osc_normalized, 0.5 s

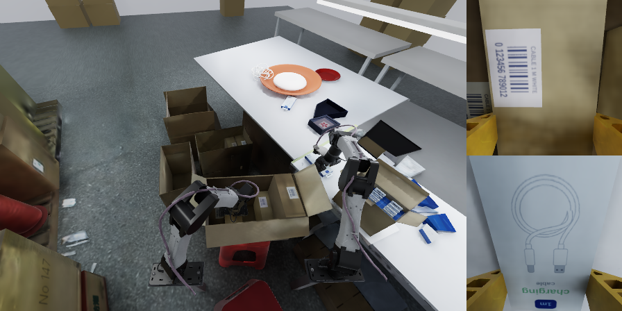R 480 -420 17, 3 3 -100, 42 -91 -2, 66. L 272 85 -50, 21 8 -97, 7 -99 -7, 81. Camera -111 65 869, 63 1 -77, -2 -100 -3

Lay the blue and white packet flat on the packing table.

[-0.003, -0.004, -0.006, -0.007, -0.001, 0.000, -1.00, 0.009, 0.009, 0.001, 0.002, -0.005, 0.007, -1.00]
